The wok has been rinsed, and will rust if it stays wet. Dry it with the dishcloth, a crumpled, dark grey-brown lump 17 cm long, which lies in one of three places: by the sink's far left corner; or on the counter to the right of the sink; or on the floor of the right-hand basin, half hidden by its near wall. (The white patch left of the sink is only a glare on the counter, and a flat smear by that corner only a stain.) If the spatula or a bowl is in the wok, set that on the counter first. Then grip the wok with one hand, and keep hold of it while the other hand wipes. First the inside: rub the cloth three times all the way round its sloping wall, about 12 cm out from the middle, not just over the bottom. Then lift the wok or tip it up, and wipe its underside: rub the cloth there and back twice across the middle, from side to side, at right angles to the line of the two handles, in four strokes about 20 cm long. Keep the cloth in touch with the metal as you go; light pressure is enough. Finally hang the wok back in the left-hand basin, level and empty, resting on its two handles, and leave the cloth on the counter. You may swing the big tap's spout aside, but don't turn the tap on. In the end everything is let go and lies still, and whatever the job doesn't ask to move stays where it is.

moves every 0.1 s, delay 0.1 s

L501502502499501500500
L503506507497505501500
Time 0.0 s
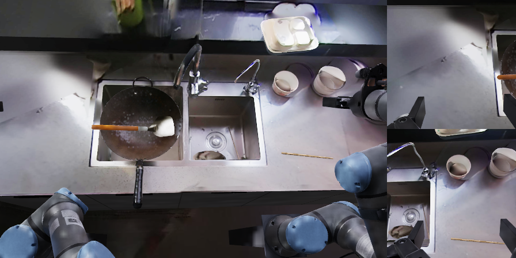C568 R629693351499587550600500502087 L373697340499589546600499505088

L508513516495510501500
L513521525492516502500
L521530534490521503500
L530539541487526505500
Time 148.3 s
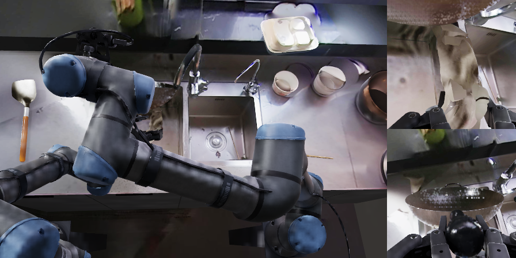C568 R460684362507583556599500488037 L490768350547573550587451489041

L502499501500499499490
L503499501500499498490
L503498501
L503499501
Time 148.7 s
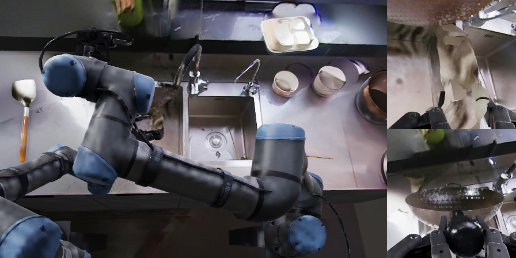C568 R460684362507583556599500488037 L490768350548572550586450490041

L503499502501500499490
L503499502
L503498502501500498490
L503498501
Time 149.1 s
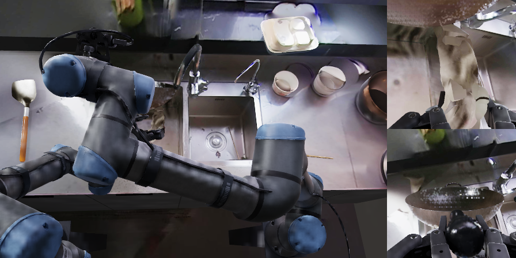C568 R460684362507583556599500488037 L491768351548571551586449489041

L503498501501500498490
L503499501
L503499501500500498490
hold
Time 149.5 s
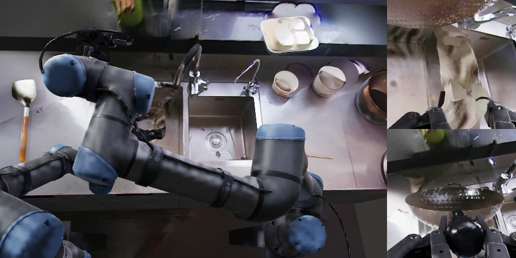C568 R460684362507583556599500488037 L492768351550570551585448489041

hold
hold
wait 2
L493501499500500503490
L488502497500500506490
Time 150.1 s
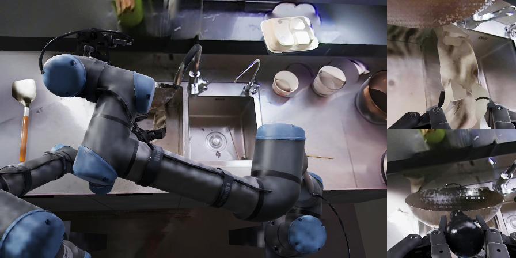C568 R460684362507583556599500488037 L492768351550570551584447489041

L483503496500500508490
L484503495500500508490
L484504494500501508490
L485503495500501508490
